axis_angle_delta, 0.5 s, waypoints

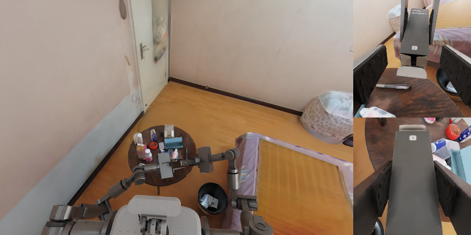R 513 -165 740, 20 67 -71, 91 14 39, 37. L 495 -95 752, 36 -89 -29, -90 -25 -36, 57. Camera -114 -56 1858, 69 1 -72, 5 -100 3

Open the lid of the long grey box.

right gripper: 2.6
left position: -0.5 -0.5 0.2; rotation: -0.39 0.06 0.92 2.3; gripper: 6.5
